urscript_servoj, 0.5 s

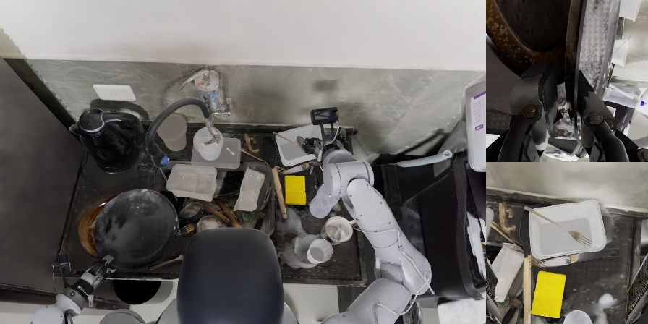R joints -18 -42 54 -109 -37 31 80, 561 -241 280, 80 12 -59, 15 -99 1, 121. L joints 146 -77 -142 -130 -29 5 -53, 227 380 76, 82 -38 -43, 35 -27 90, 9. Camera 59 -27 1173, 42 1 -91, 3 -100 0
servoj([-0.3180, -0.7336, 0.9343, -1.8961, -0.6500, 0.5384, 1.4049]) # right
rq_move(0) # right
servoj([2.5515, -1.3423, -2.4767, -2.2763, -0.5139, 0.0882, -0.9217]) # left
rq_move(237) # left

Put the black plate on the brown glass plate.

servoj([2.5680, -1.5834, -2.5093, -2.3094, -0.5421, 0.1210, -0.7536]) # left
rq_move(255) # left
